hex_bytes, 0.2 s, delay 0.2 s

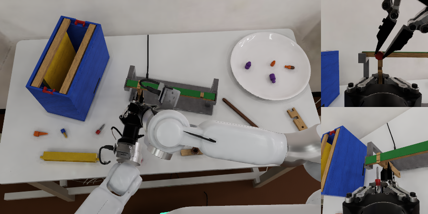R -80 861 392, -34 75 57, 86 50 -14, 12. L -67 919 460, 18 0 98, 98 -1 -18, 10. Camera 1081, 0 91 40, 100 0 0

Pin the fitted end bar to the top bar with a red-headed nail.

7FE806800800800800FFF800800800800800800FFF
